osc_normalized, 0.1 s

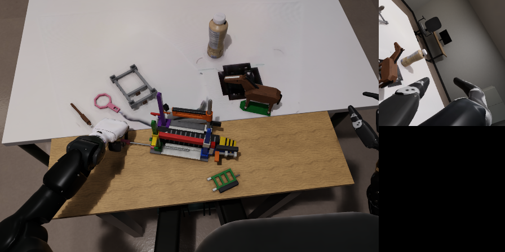R 426 -341 316, 85 52 -1, 25 -39 89, 35, tips -1 89 172, -2 142 179, -14 100 120, -32 100 120, -50 102 118. L 497 239 27, -5 -18 -98, 97 -23 0, 10, tips -1 105 161, -4 136 172, 7 102 116, 26 106 115, 44 111 111. Camera 117 64 872, 44 -3 -90, -8 -100 0

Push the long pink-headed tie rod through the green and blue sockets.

[0.000, 0.000, 0.000, 0.000, 0.000, 0.000, 0.21, 0.000, 0.000, 0.000, 0.000, 0.000, 0.000, 0.000, 0.000, 0.000, 0.000, 0.000, 0.000, 0.000, 0.000, 0.000, -0.005, -0.018, -0.002, 0.000, 0.000, 0.000, 1.00, 0.000, 0.000, 0.000, 0.000, 0.000, 0.000, 0.000, 0.000, 0.000, 0.000, 0.000, 0.000, 0.000, 0.000, 0.000]
